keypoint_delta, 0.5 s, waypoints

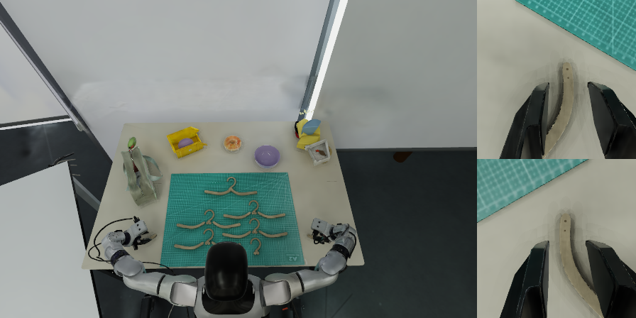R 335 1140 351, -42 89 19, 43 1 90, 29. L -390 1141 349, 51 80 32, 53 0 -85, 31. Camera 1179, 0 84 55, 100 0 0

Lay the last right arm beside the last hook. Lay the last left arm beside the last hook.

R496521501502500502497501494 L503522504496503496503504489
